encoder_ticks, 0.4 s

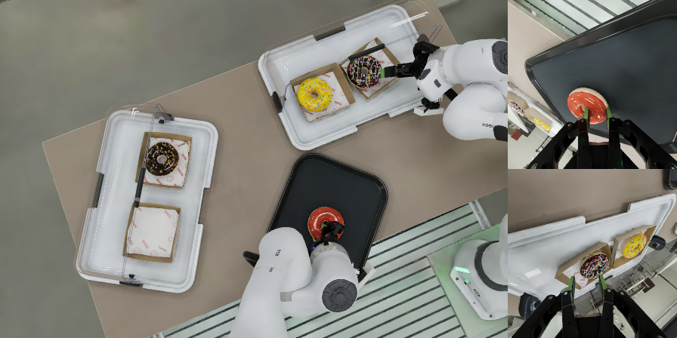R joints 87 -27 -88 -142 -25 165 -149, 568 -344 80, 42 29 -86, 13 92 38, 51. L joints -49 -10 -10 -154 43 162 47, 246 -3 26, 37 -19 -91, -51 78 -37, 35. Camera 221 197 1299, 19 -8 -98, -38 -93 0
3039,1740,1049,429,1760,3923,357,51,1490,1938,1930,294,2533,3893,2585,35

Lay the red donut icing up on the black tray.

3089,1729,997,446,1718,3930,379,51,1490,1938,1930,294,2533,3893,2585,0
